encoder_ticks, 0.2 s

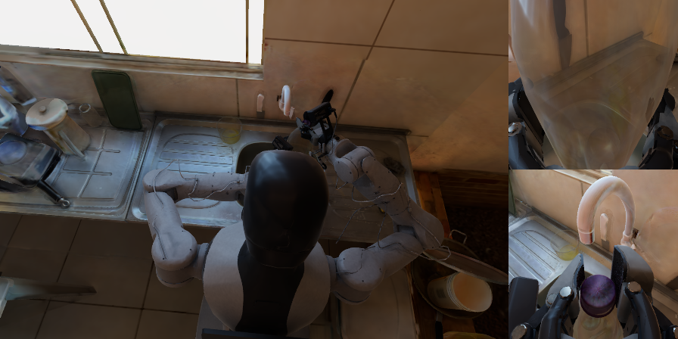R joints -11 -33 44 -125 -7 23 43, 480 -87 361, 77 62 -17, 63 -78 1, 26. L joints 14 -61 -3 -116 22 44 0, 461 -102 204, 75 -66 -1, -66 -75 1, 101. Camera -122 36 1106, 47 2 -88, 9 -100 2
1920,1675,2551,627,1965,2306,2536,26,2212,1358,2016,729,2294,2549,2051,101

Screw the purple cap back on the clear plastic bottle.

1947,1656,2524,595,1919,2407,2566,0,2238,1315,2008,725,2358,2648,2007,63
